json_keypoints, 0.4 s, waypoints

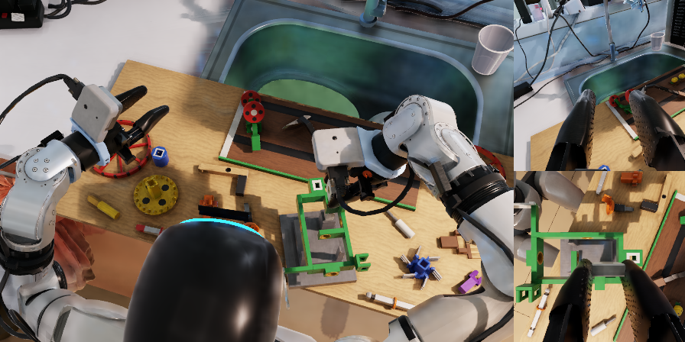R 259 -97 182, -14 49 -86, 96 27 0, 24. L 322 166 235, 84 -53 -14, -55 -82 -17, 30. Camera -90 -50 860, 47 8 -88, 16 -99 0
{"right": {"points": [275.0, -155.4, 285.1, 237.4, -102.5, 181.8, 279.7, -90.6, 181.8]}, "left": {"points": [221.5, 229.4, 251.6, 308.0, 145.1, 230.8, 335.6, 186.3, 239.2]}}

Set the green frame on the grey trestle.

{"right": {"points": [274.3, -155.9, 282.1, 247.9, -100.1, 178.7, 267.2, -94.8, 178.7]}, "left": {"points": [221.6, 229.4, 251.5, 308.0, 144.9, 230.9, 335.7, 186.2, 239.3]}}
